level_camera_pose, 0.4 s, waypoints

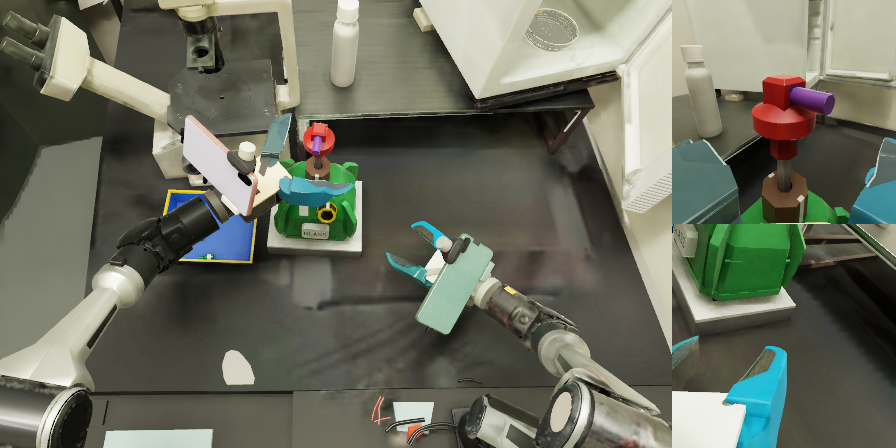R 171 770 356, -57 41 72, 57 -43 70, 56. L 4 588 437, 78 -1 62, 62 2 -78, 19. Camera 846, 4 89 46, 100 -5 0
R543692339443541572557457570056 L501647359578499562562502422019

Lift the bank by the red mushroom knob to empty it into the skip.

R543692339443540572557457570057 L501650360578501562562501422012
